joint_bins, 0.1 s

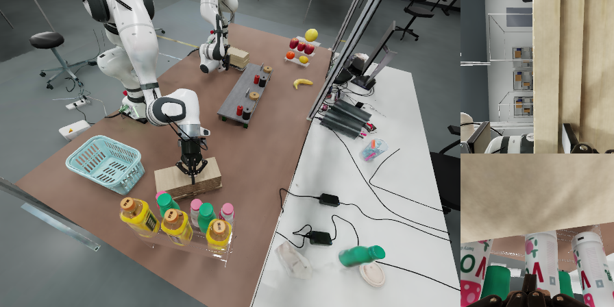R joints -12 21 -19 -117 -91 166 -66, 610 -874 189, 41 -62 -67, 83 55 0, 0. L joints -79 47 5 -100 21 63 -74, 206 255 140, 4 100 -5, -1 -5 -100, 74. Camera 857 -1146 874, -21 55 -81, 89 44 7

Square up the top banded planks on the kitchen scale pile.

128 128 128 128 128 128 128 0 128 127 128 126 128 129 128 214
